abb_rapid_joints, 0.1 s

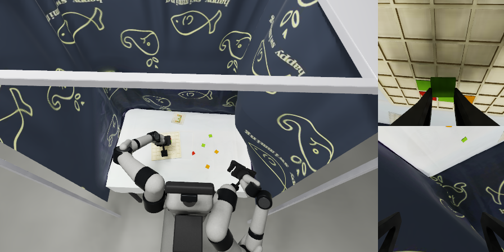R joints -161 162 -125 -141 -47 -69 -69, 195 -261 319, 75 -2 -66, 33 88 35, 89. L joints -64 43 -88 -80 -58 -22 -29, 466 189 36, 30 -6 -95, -11 99 -10, 24. Camera -189 -9 1337, 53 2 -85, 3 -100 -1
T_ROB_R: MoveAbsJ [-161.4,162.4,-125.5,-141.1,-47.5,-68.7,-69.3], vmax, fine, tool0;
T_ROB_R: g_MoveTo 89.4;
T_ROB_L: MoveAbsJ [-64.1,43.0,-88.1,-80.1,-58.5,-22.4,-28.8], vmax, fine, tool0;
T_ROB_L: g_MoveTo 23.6;

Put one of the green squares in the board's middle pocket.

T_ROB_R: g_MoveTo 89.2;
T_ROB_L: MoveAbsJ [-63.3,42.5,-87.9,-79.3,-59.5,-21.8,-27.9], vmax, fine, tool0;
T_ROB_L: g_MoveTo 17.9;
